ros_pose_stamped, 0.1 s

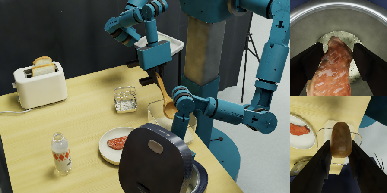R 282 5 223, 3 27 -96, -100 10 0, 23. L 606 405 163, 32 6 -94, 19 -98 0, 45. Base. Head -3 53. Camera 1154 978 1170, -50 -60 -62, -77 63 0
right_pose: {position: {x: 0.2821, y: 0.0045, z: 0.2229}, orientation: {x: -0.665, y: 0.734, z: 0.092, w: 0.101}}
right_gripper: {position: 0.0229}
left_pose: {position: {x: 0.6061, y: 0.4051, z: 0.1627}, orientation: {x: -0.982, y: -0.094, z: -0.166, w: 0.017}}
left_gripper: {position: 0.0454}
base: {forward: 0.0000, left: 0.0000, turn_left: 0.000}
head: {pan: -0.045, tilt: 0.918}

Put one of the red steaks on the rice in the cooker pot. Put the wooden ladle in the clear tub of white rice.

right_pose: {position: {x: 0.2825, y: 0.0062, z: 0.1882}, orientation: {x: -0.665, y: 0.734, z: 0.092, w: 0.101}}
right_gripper: {position: 0.0000}
left_pose: {position: {x: 0.6070, y: 0.4060, z: 0.1273}, orientation: {x: -0.982, y: -0.094, z: -0.160, w: 0.017}}
left_gripper: {position: 0.0001}
head: {pan: -0.043, tilt: 0.917}
